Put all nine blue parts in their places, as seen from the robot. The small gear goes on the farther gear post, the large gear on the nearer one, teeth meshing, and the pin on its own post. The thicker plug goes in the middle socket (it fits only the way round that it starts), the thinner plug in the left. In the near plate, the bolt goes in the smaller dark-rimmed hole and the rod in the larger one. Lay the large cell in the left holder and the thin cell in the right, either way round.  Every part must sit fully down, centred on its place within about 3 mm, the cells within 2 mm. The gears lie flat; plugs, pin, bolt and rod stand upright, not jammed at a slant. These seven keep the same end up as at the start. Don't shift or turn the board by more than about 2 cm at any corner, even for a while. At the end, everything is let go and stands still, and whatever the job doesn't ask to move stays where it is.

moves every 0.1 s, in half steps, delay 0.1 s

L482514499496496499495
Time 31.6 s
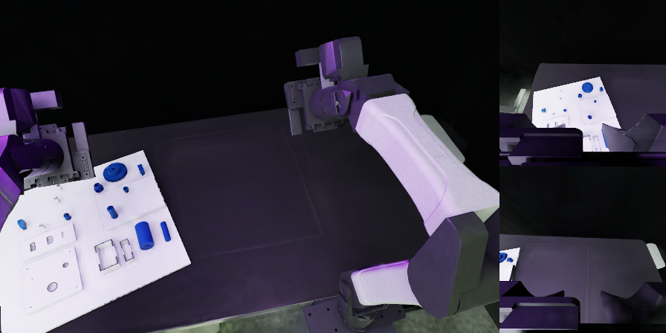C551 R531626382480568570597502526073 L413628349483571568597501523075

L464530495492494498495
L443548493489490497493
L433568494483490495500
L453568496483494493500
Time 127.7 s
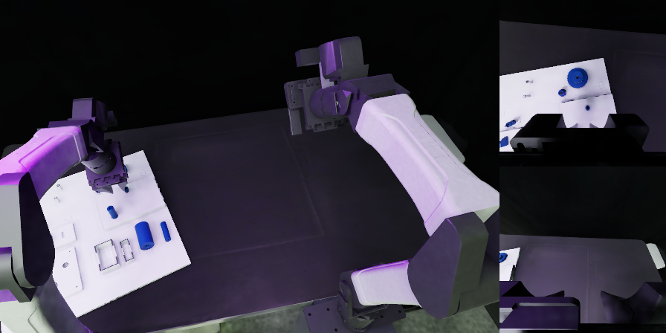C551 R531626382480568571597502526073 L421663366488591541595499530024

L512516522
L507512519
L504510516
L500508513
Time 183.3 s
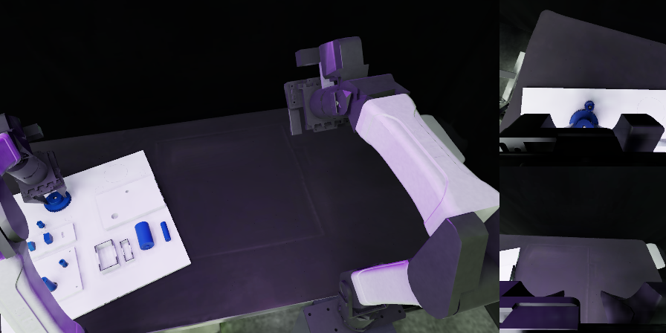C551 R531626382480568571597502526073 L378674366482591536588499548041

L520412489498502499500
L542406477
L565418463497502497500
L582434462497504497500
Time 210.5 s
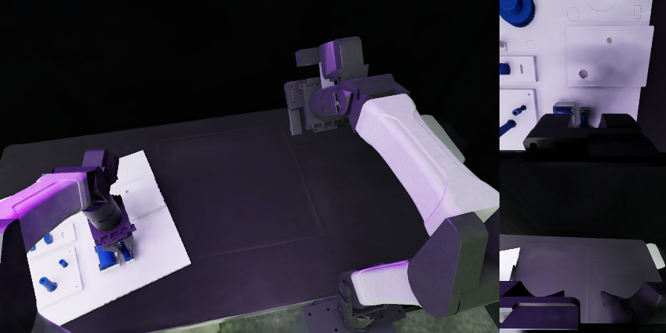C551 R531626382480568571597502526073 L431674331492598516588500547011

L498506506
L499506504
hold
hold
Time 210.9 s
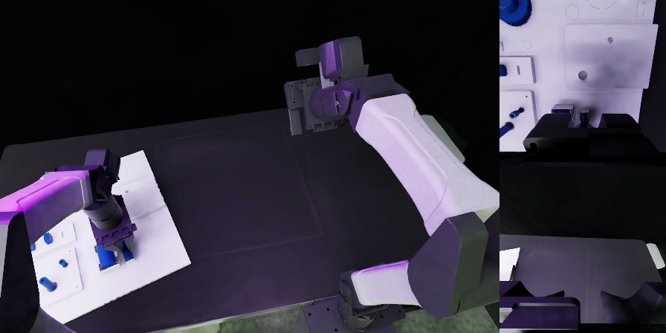C551 R531626382480568571597502526073 L431675332492598515588500547011

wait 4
L499500502504500501490
L498502501506500500490
L498502501506500500514
L498502499504500499512
L498502499504498501511
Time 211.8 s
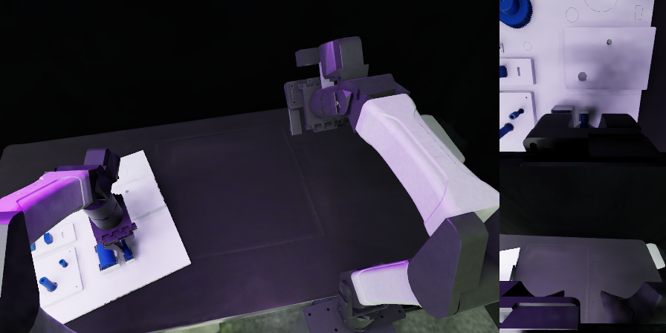C551 R531626382480568571597502526073 L430675333492598517588499547027

L499502496
L500502492
L500500492
L499500496
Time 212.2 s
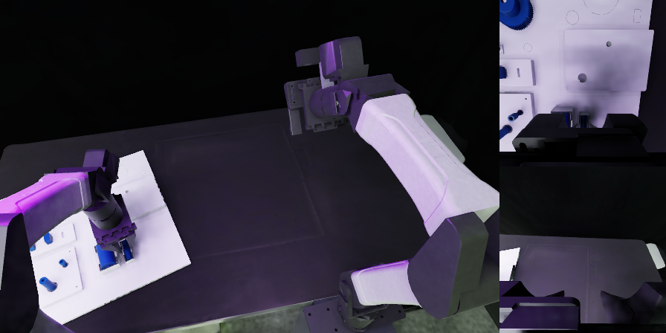C551 R531626382480568571597502526073 L430675333492598518588499547021

hold
L499484504502500501500
L499466510506500500500
L499450504502500501500
L501438496498500499500
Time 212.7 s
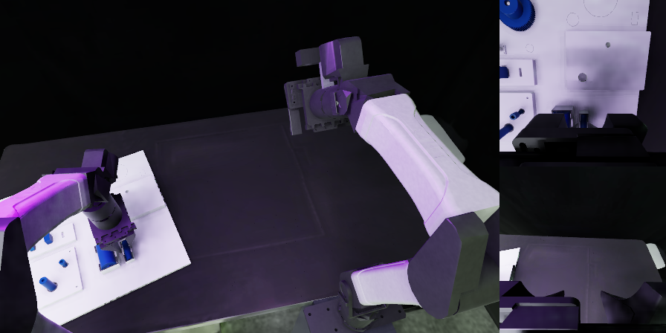C551 R531626382480568571597502526073 L430672333492598520588498547021

L495424494
L489416488
L463428476494502500500
L441444468492506500500
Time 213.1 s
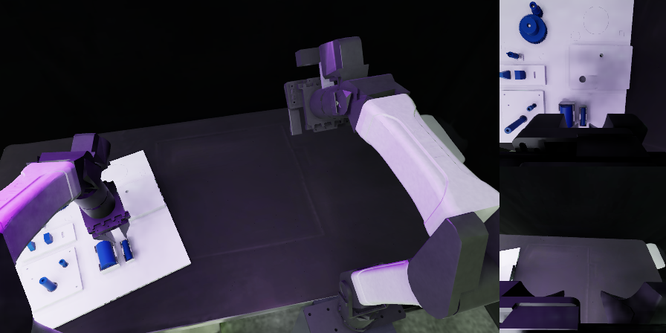C551 R531626382480568571597502526073 L428661334491597522587497548021

L448468465490508499500
L446482465490512499500
L442486470494516498500
L448486478497516497500
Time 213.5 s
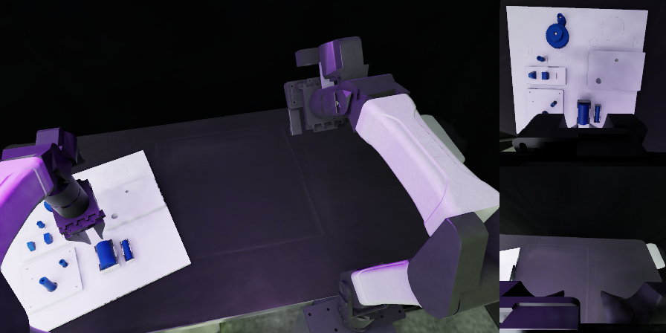C551 R531626382480568571597502526073 L418658329490598518587500549021

L438482477499516498500
L435478478499518498500
L444476485501518496500
L436476485501518498500
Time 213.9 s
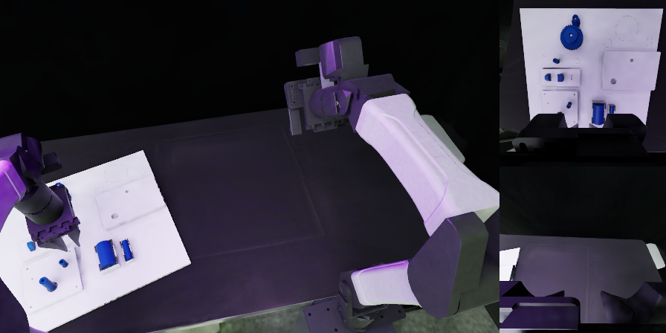C551 R531626382480568571597502526073 L406656325490598518588500548021

L434478482499520498500
L444484483497518495500
L437488481497518495500
L435492480495518494500
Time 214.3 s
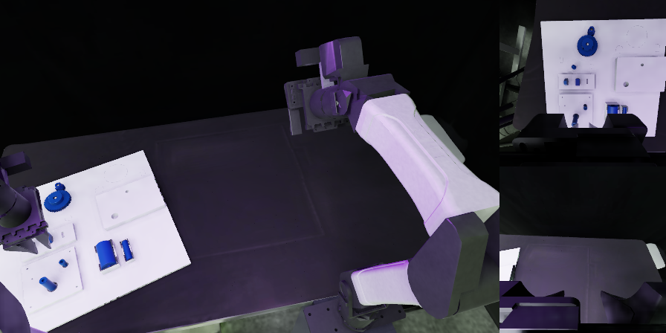C551 R531626382480568571597502526073 L395653322490597520589500545021

L443492483495518494500
L436490483497518495500
L434490482497520495500
L440492484498518493500
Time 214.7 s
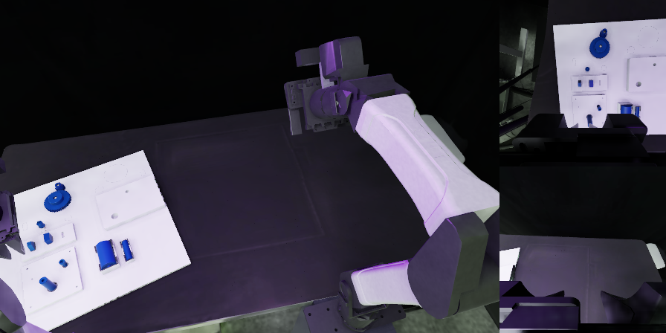C551 R531626382480568571597502526073 L384652318491598520591500542021

L434492482497516495500
L432492482498518493500
L440492484498516493500
L434492482498516493500
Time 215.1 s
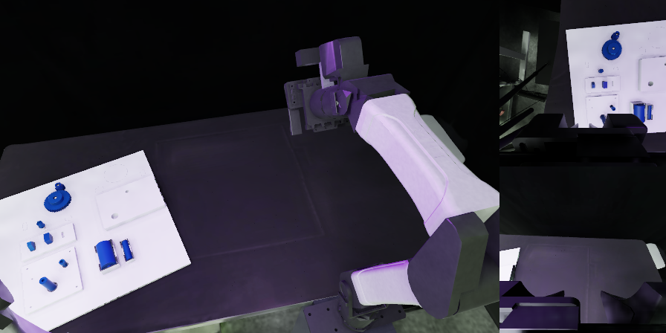C551 R531626382480568571597502526073 L372650315491598520592501539021

L435494480498518493500
L440496484498516493500
L435496480498516493500
L433496480498516493500
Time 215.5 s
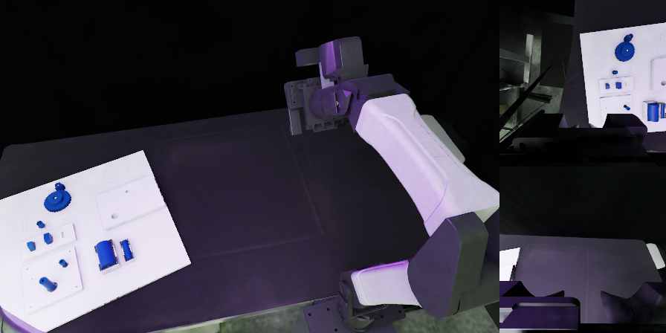C551 R531626382480568571597502526073 L361648311491598520593501536021

L440496484498516491500
L435502480498514491500
L441506480498514491500
L443510481498514491500
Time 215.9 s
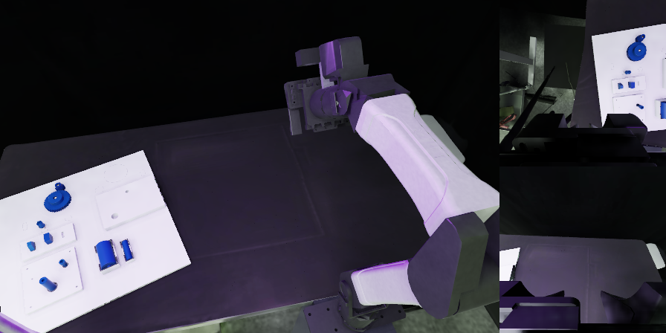C551 R531626382480568571597502526073 L349646308492598520594501533021

L466510488498512491500
L473512492498512491500
L478512496501512490500
L475512494500510492500
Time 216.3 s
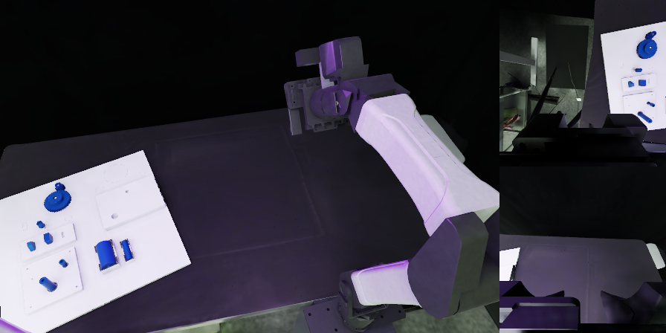C551 R531626382480568571597502526073 L342646306493598520595501530021

L475514493500508492500
L481514492500506492500
L484514497500508492500
L485514500500508492500
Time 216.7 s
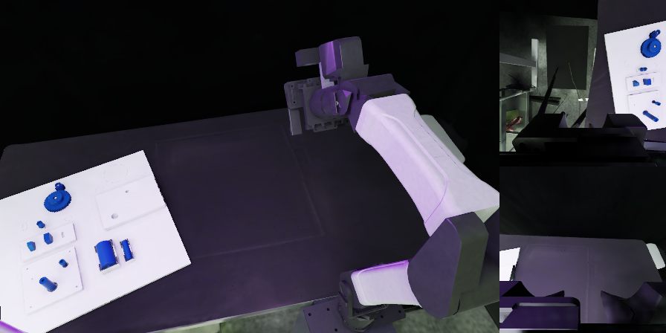C551 R531626382480568571597502526073 L338646304493598520596501529021

L485514500500506492500
L484514497500506492500
L490514497500506492500
L496514499500504492500
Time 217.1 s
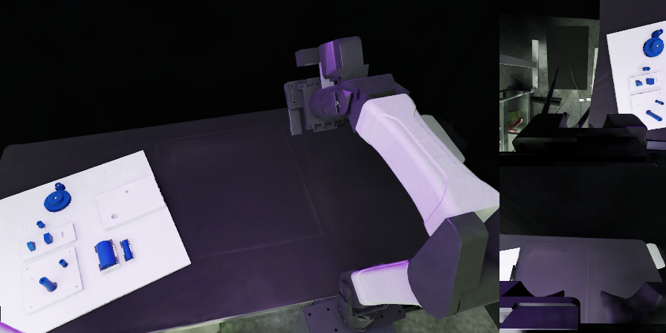C551 R531626382480568571597502526073 L335646303493598520596501527021

L501516502500504492500
L503516505500504492500
L501516504500504492500
L501516504500504492500
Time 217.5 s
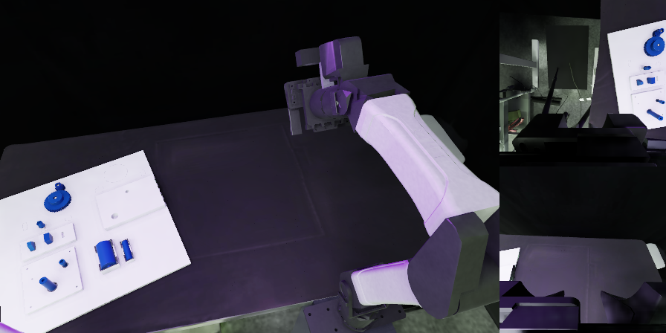C551 R531626382480568571597502526073 L335646303494598520596501527021

L501514504500504492500
L501508502
hold
hold
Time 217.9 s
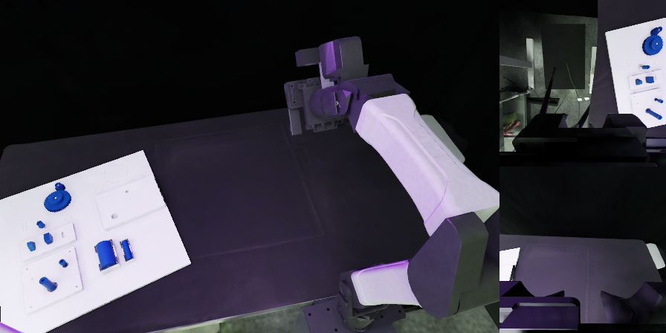C551 R531626382480568571597502526073 L335648304498598520597497525021

hold
hold
hold
hold
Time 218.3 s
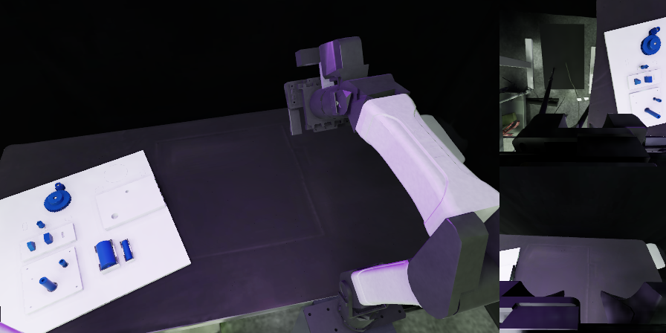C551 R531626382480568571597502526073 L335648304498598520597497525021

hold
hold
hold
hold
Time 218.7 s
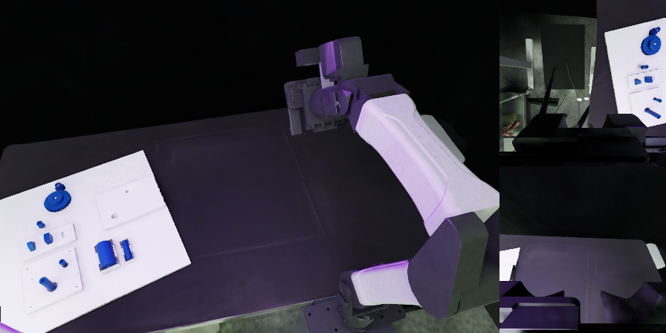C551 R531626382480568571597502526073 L335648304498598520597497525021

hold
hold
hold
hold
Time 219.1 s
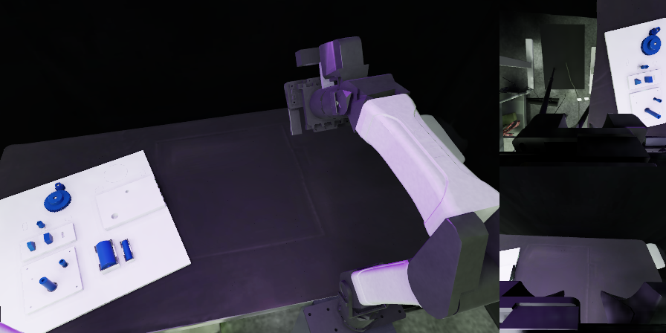C551 R531626382480568571597502526073 L335648304498598520597497525021

hold
hold
hold
hold
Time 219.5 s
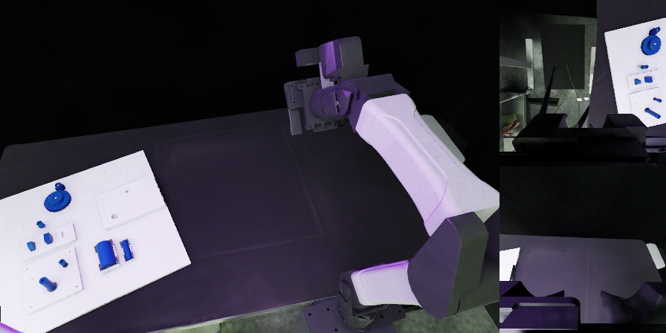C551 R531626382480568571597502526073 L335648304498598520597497525021

done
